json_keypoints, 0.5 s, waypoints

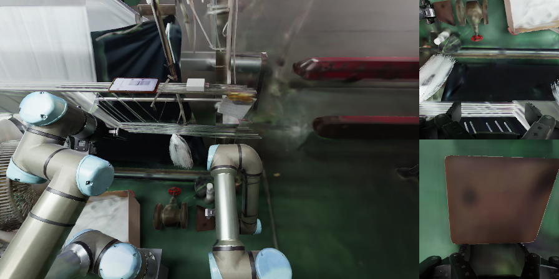R 320 -64 20, 6 15 -99, 100 2 6, 65. L 367 315 799, 48 2 -88, 1 100 3, 88. Camera -83 -64 1341, 63 4 -77, 3 -100 -2
{"right": {"points": [312.7, -81.2, 138.0, 277.1, -64.6, 16.9, 362.0, -62.8, 22.1]}, "left": {"points": [309.8, 313.2, 903.9, 367.9, 369.0, 800.0, 366.8, 261.5, 797.3]}}

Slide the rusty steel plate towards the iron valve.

{"right": {"points": [313.5, -74.4, 138.2, 277.7, -57.4, 17.1, 363.1, -55.2, 22.4]}}
